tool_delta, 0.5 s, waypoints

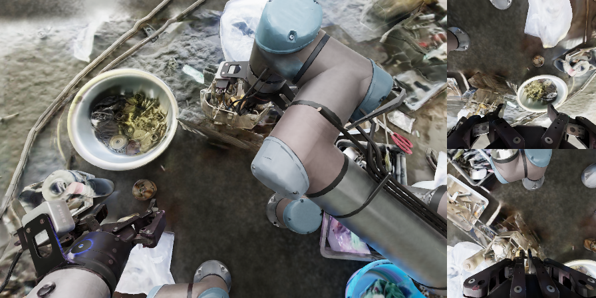R 103 522 216, 3 100 4, -76 4 -65, 9. L -162 410 -38, -5 89 46, -100 -1 -9, 87. Camera 899, 5 98 18, 100 -5 0

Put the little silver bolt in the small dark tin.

R502513489499501513491 L492522471500500500501
